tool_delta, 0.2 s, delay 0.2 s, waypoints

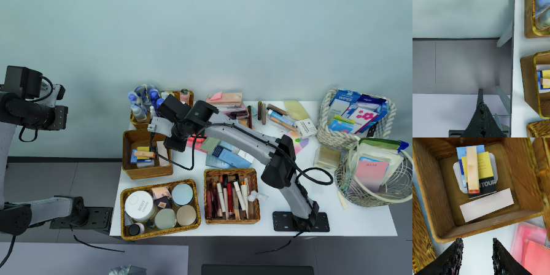R -117 783 383, -45 89 7, 16 0 99, 30. L -427 662 395, 0 92 39, 100 0 -1, 0. Camera 950, 1 89 46, 100 -2 0

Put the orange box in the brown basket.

R427519415487497528501 L500500500499500500501
